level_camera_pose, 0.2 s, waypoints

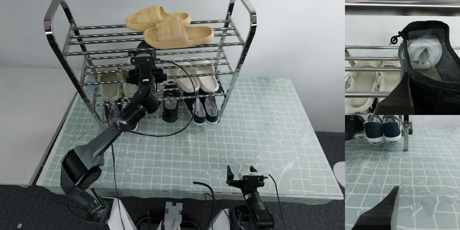R 318 788 269, 1 39 92, 100 0 -1, 95. L -88 489 550, -12 32 94, 99 1 12, 72. Camera 907, 2 82 57, 100 -3 0
R579697317501539592600500499095 L478622387488532594599501512072

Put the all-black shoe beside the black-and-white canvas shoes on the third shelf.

L478623389487532594599501513032
